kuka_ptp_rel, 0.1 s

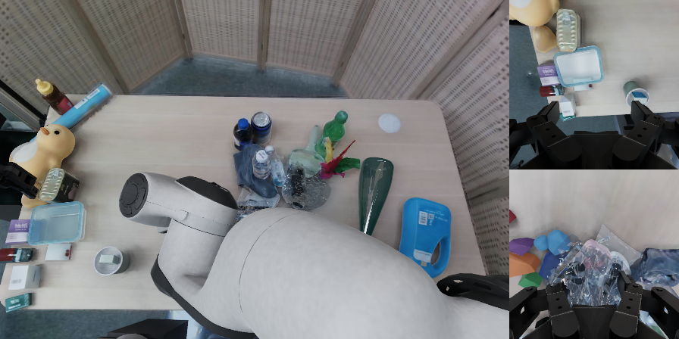R joints 24 10 23 -136 -32 128 -79, 353 22 115, 12 -40 -91, 97 25 2, 54. L joints 3 -20 22 -139 12 111 -25, 347 446 280, -17 0 -98, -3 -100 0, 85. Camera 192 -26 854, 36 -1 -93, 3 -100 2

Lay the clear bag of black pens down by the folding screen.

R: PTP_REL {A1 1.73, A2 3.94, A3 -0.32, A4 5.75, A5 -0.04, A6 -2.50, A7 0.64}
R: GRIP(14.3)
L: GRIP(85.0)
